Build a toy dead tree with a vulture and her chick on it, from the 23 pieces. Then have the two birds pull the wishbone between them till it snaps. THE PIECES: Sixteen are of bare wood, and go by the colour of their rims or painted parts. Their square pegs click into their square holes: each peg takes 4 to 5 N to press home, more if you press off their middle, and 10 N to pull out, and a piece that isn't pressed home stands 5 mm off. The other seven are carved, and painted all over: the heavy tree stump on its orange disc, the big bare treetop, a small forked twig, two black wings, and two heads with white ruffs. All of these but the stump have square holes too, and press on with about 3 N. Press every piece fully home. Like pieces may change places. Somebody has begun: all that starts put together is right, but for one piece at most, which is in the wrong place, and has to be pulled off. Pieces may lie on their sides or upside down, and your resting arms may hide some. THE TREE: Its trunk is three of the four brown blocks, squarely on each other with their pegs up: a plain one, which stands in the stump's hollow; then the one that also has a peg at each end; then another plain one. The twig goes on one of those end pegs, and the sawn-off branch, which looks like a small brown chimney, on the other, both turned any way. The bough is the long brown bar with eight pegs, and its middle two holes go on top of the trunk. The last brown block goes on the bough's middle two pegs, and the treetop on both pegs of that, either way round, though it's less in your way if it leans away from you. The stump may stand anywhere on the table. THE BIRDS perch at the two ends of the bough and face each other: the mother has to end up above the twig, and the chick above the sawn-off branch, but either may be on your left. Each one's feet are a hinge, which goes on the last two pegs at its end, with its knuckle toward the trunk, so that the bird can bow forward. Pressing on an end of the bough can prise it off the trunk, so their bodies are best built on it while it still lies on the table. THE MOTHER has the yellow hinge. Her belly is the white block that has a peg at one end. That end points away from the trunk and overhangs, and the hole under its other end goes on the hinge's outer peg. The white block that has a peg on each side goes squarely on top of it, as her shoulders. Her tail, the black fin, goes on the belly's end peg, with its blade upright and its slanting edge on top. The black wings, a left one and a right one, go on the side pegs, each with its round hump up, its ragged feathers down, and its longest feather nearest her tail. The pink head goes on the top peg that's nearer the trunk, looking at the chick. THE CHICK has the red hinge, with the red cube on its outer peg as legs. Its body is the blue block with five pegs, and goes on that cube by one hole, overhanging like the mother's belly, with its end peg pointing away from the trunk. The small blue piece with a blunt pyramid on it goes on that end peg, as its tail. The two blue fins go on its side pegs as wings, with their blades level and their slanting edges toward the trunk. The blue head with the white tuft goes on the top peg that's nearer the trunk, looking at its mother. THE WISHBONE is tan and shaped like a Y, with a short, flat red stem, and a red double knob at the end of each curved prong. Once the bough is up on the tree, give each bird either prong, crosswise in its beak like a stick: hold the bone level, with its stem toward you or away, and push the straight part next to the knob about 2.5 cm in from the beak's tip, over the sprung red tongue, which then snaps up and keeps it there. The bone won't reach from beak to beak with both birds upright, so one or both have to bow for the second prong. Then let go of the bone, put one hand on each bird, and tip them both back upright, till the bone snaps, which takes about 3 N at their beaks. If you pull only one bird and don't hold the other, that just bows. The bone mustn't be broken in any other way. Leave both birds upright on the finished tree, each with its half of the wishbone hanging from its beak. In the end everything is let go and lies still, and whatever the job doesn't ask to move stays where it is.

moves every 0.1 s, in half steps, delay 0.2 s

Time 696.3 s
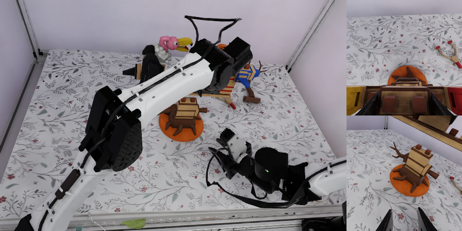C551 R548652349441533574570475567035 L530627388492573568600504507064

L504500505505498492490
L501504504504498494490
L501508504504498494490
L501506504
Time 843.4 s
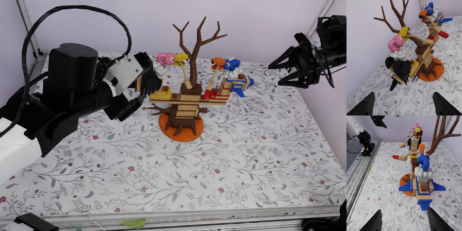C551 R582603378412547492491500600064 L489604356554538575564540434080

hold
hold
hold
hold
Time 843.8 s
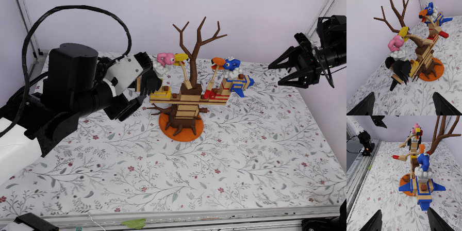C551 R582603378412547492491500600064 L489604356554538575564540434080

hold
hold
hold
hold
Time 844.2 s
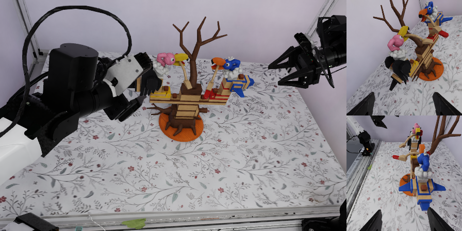C551 R582603378412547492491500600064 L489604356554539575564540434080

hold
hold
hold
hold
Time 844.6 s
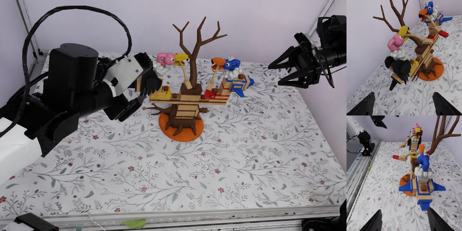C551 R582603378412547492491500600064 L489604356554539575564539434080

done
